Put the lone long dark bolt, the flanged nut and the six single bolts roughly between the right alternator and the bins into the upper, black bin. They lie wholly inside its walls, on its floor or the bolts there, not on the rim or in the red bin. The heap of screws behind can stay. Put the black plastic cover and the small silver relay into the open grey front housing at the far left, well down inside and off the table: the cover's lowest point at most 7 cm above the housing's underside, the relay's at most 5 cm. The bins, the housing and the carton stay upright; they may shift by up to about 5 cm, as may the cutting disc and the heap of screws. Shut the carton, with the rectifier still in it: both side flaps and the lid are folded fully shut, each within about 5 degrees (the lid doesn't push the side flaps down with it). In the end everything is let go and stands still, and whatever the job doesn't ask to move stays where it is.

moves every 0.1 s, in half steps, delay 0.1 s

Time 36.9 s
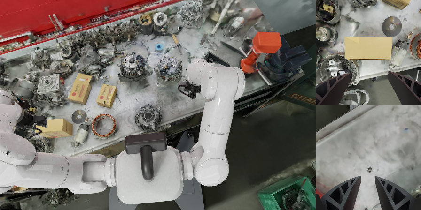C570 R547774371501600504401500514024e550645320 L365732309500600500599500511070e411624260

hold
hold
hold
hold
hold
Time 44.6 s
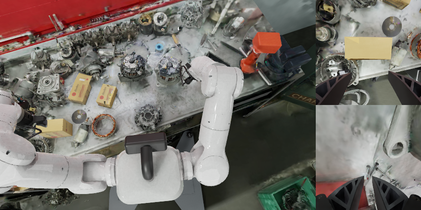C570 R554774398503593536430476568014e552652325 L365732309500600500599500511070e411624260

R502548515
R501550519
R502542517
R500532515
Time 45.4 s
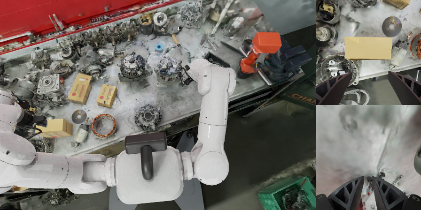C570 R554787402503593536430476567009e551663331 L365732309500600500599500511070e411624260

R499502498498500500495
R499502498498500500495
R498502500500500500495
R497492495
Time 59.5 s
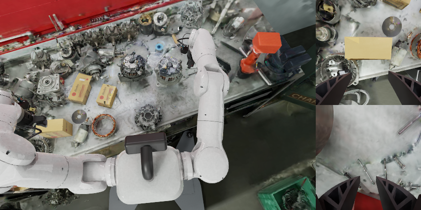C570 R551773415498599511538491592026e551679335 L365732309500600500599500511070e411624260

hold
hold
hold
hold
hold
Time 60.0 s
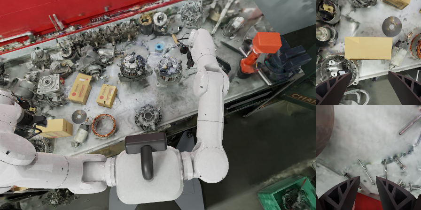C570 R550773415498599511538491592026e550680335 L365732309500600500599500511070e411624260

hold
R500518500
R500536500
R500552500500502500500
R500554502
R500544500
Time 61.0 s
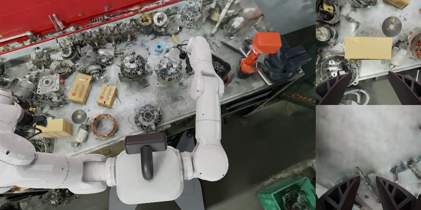C570 R550787415498599511539491592026e549691336 L365732309500600500599500511070e411624260

R500504500500502500473
R500502500500502500486
R500502498500500500494
R500502498500500500494
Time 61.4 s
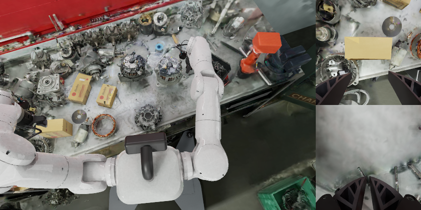C570 R550787415498599511539491592006e549692336 L365732309500600500599500511070e411624260

R500502498500500500494
R500490498
R500480498
R503456503
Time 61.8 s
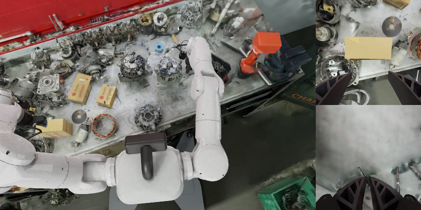C570 R550787415498599511539491592006e549691336 L365732309500600500599500511070e411624260

R505438503
R507436504
R506444501
R506468500
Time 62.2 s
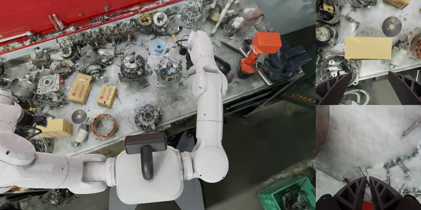C570 R549777415498599511539491592006e550682336 L365732309500600500599500511070e411624260

R506488501
R509500498
R508500500
R508498502
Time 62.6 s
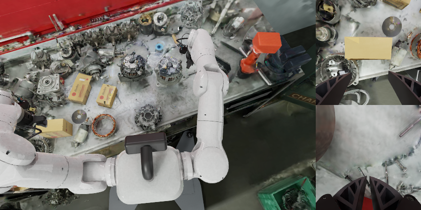C570 R549773415498599511539491592006e550679335 L365732309500600500599500511070e411624260

R506496501
R504498499
hold
hold
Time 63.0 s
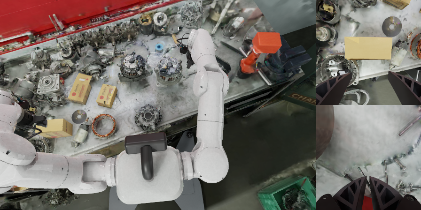C570 R550773415498599511539491592006e550679335 L365732309500600500599500511070e411624260

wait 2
R500468500
R500434500
R499394504
R500378502498500500495
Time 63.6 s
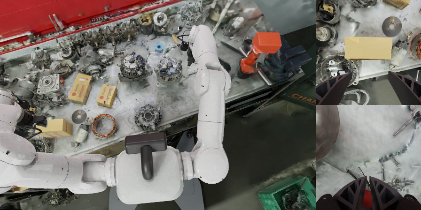C570 R550764415498599511539491592006e551673334 L365732309500600500599500511070e411624260

R511370497
R520370495
R556406473498502500495
R588444456496502499495
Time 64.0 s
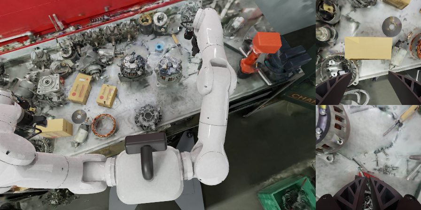C570 R554739413499600509539492592005e552662330 L365732309500600500599500511070e411624260

R606502442492502500495
R602540441494500500495
R590578445492500500495
R576590451494502500495
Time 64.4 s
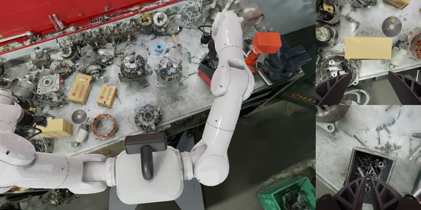C570 R574741403500600506540495592005e562655325 L365732309500600500599500511070e411624260

R545586470
R519574484496500501495
R501542496498498501514
R496514499500500502511
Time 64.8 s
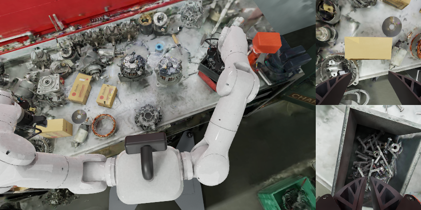C570 R583756397500600503540497592006e567659325 L365732309500600500599500511070e411624260

R495498503500500500508
R495498503
R495500503
R496500501
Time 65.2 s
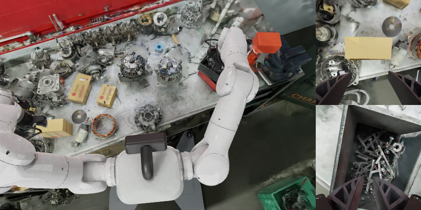C570 R583757398500600503540497591015e567660326 L365732309500600500599500511070e411624260

R496500501
hold
hold
hold
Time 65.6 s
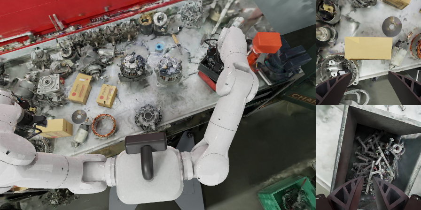C570 R582757398500600503540497592015e567660326 L365732309500600500599500511070e411624260

hold
R498470501504498501500
R495440503506496500500
R476414529512494495500
R453406548514490493500
R423436575518488492500
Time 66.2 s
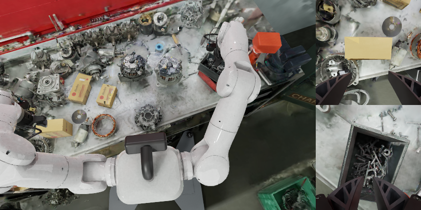C570 R580747400501600507538494592015e566655323 L365732309500600500599500511070e411624260

R409472590521488491500
R411528581518488492500
R424558571516488494500
R450584541509492496500
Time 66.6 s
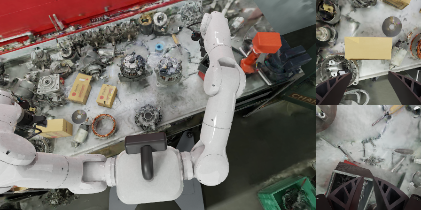C570 R562742418506597522528477593015e555658328 L365732309500600500599500511070e411624260

R468590527505496497500
R487596511503498497500
R492598506
R496590499
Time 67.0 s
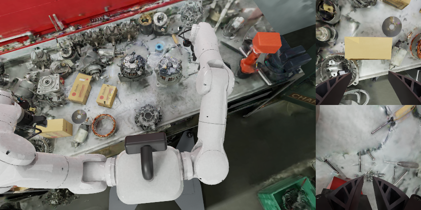C570 R556760423507596527525472593015e551669333 L365732309500600500599500511070e411624260

R498580500502498499500
R500544502
R499516496
hold
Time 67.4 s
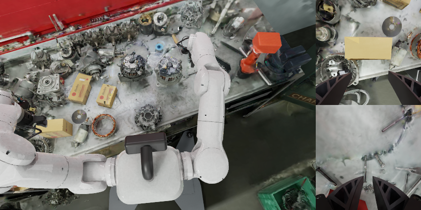C570 R556773423508596528524471593015e551676335 L365732309500600500599500511070e411624260

hold
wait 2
R501516504
R502536507500502502500
R502552507
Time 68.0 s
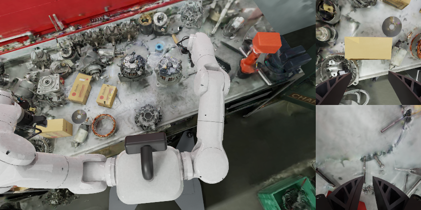C570 R556775424507596528524471593015e550678335 L365732309500600500599500511070e411624260

R502554509500504500500
R502544509
R500534506
R501520504
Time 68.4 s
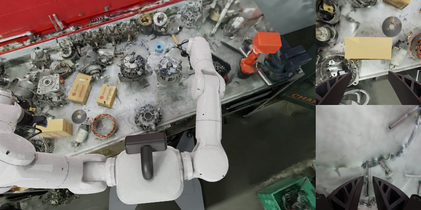C570 R556785425508596528526471592015e550688336 L365732309500600500599500511070e411624260

R500516502
R500508502500500500493
R498504500500500500493
hold
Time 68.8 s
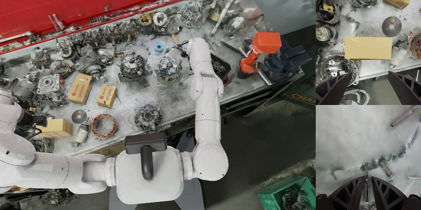C570 R557787426508596528526471592011e549692336 L365732309500600500599500511070e411624260

hold
hold
hold
R500502498
R500504498
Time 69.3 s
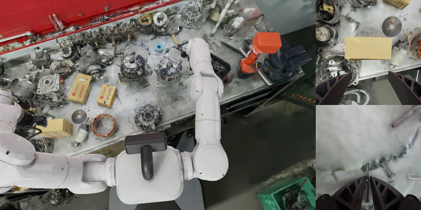C570 R556787426508596528526471592008e549692336 L365732309500600500599500511070e411624260

R500504500500500500491
R500504500500500500491
hold
hold
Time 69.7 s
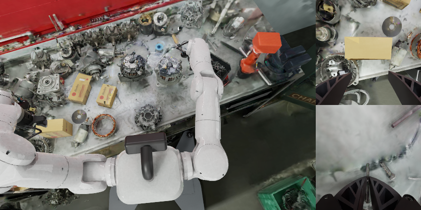C570 R556787426508596528526471592004e549692336 L365732309500600500599500511070e411624260

hold
R499492496
R499480496
R500456494
R504436493
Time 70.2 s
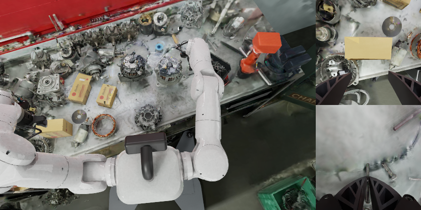C570 R555786425507596528526471592004e549690336 L365732309500600500599500511070e411624260

R506434491
R507442489
R508466494
R508486500
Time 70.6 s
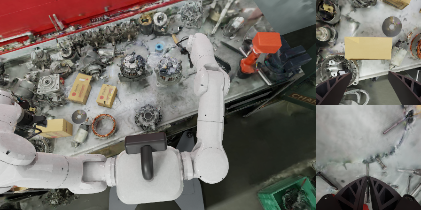C570 R555774423507596528526471592004e550677335 L365732309500600500599500511070e411624260

R508498500
R508498502
R508498502
R508496502
R506496501
R504498501
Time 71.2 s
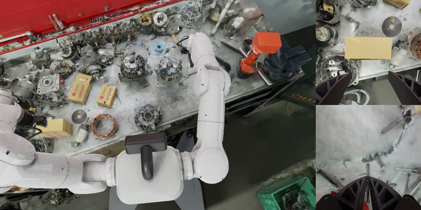C570 R555773423507596528526471592004e551675335 L365732309500600500599500511070e411624260

hold
hold
R502466500498502500496
R502436500498504501496
R501396502500508502496
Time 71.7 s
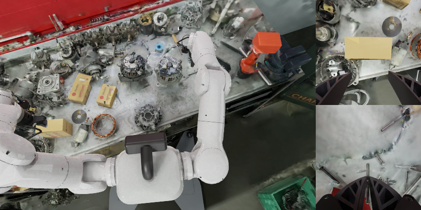C570 R556771422508596527527472592004e551674335 L365732309500600500599500511070e411624260

R503376497500510502496
R514368487500514502496
R522374477498518501496
R544392458495528503496
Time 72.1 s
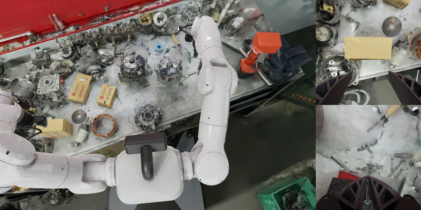C570 R558748421509596525534473590004e551662330 L365732309500600500599500511070e411624260

R562404444495536505496
R573470432492540506496
R574526430493542504496
R549590446491530504496
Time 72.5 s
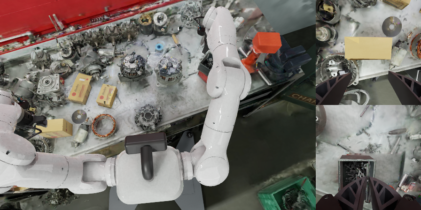C570 R571732409512598518559478578004e557650323 L365732309500600500599500511070e411624260

R521616472495516503496
R502616484495508503496
R496592491495506503496
R494548499498502501514
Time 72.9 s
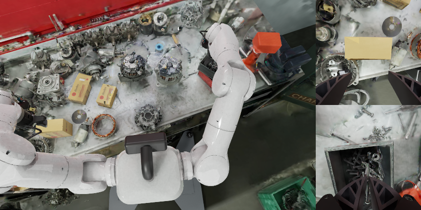C570 R577752404513598514568481571004e562655325 L365732309500600500599500511070e411624260

R496516499500500500512
R495498503502500500509
R494500500
R494502500
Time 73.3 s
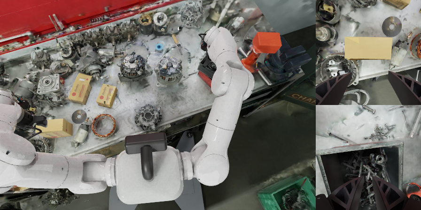C570 R577756404513598513569481570014e562657326 L365732309500600500599500511070e411624260

R494502500
hold
hold
hold
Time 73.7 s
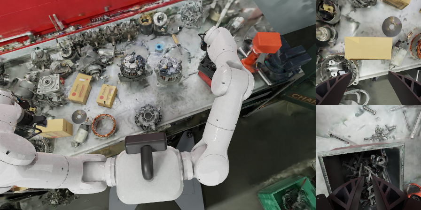C570 R576756404513598513569482570014e562657326 L365732309500600500599500511070e411624260

hold
R500480502506516501500
R497462503510532502500
R483446518519550507500
R470444529525564508500
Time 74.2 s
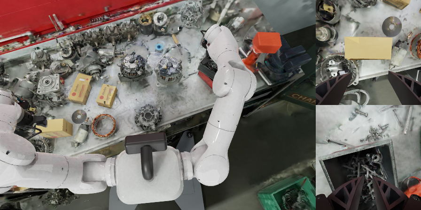C570 R575751405514598516580479556014e563654324 L365732309500600500599500511070e411624260

R462456534531566514500e485470486
R460472537537564518500e475468485
R463484540535568517506
R456488544530572520506
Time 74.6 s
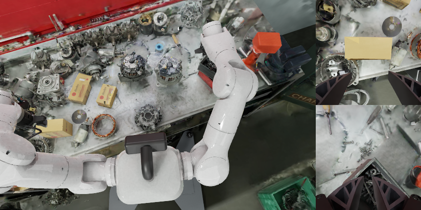C570 R568744412514594531598482509016e562651322 L365732309500600500599500511070e411624260

R448496551521572522506
R443502554513566522500e592624538
R439512555519576532505e578646541
R445518554522586535500e525628539
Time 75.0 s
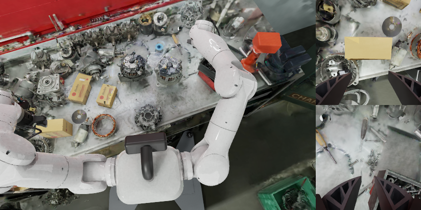C570 R559744422520590538594494465023e565660326 L365732309500600500599500511070e411624260

R452546543525584533500e489604534
R454568536522564526500
R464592526518546517500
R472612520516538517500
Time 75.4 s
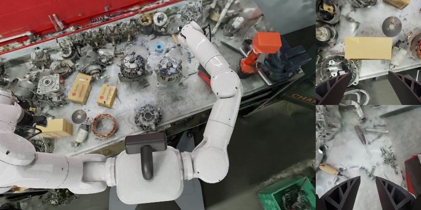C570 R550754431524588542562520424025e565680333 L365732309500600500599500511070e411624260

R488602507512526511500
R494580500508518508500
R498538500505510503500e502538499
R499514498e502522499
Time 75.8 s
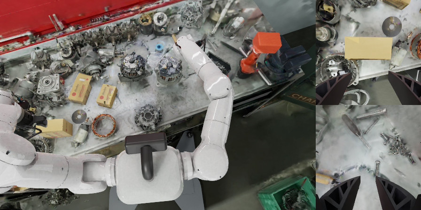C570 R548771433525586545546530416025e562691334 L365732309500600500599500511070e411624260

R498498501
hold
hold
R507512504
R513526505
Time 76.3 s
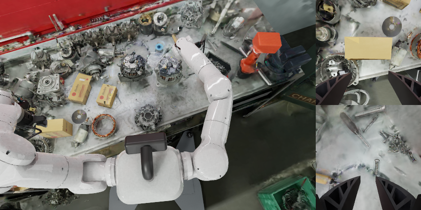C570 R548773433525586545545531416025e562694334 L365732309500600500599500511070e411624260

R513536505
R513538507
R513536507e486544497
R513534507e486544497
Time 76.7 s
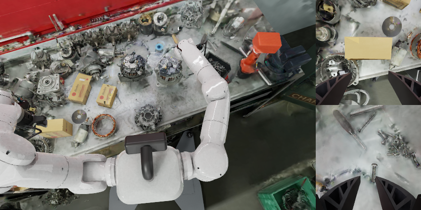C570 R551778434525586545544531416025e561697334 L365732309500600500599500511070e411624260

R505532505
R506526510
R502518507
R500514502
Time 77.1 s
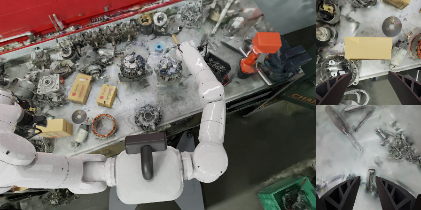C570 R553785436525586545544531416025e557705334 L365732309500600500599500511070e411624260

R498506501500498500493e495516497
R496502501500498502493e497514497
R494502499
hold
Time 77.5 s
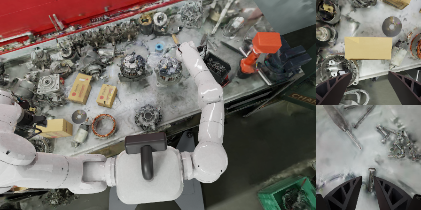C570 R553786436524586545545531416019e556707334 L365732309500600500599500511070e411624260

hold
hold
R500502500
R500504500
R498504500500500500491
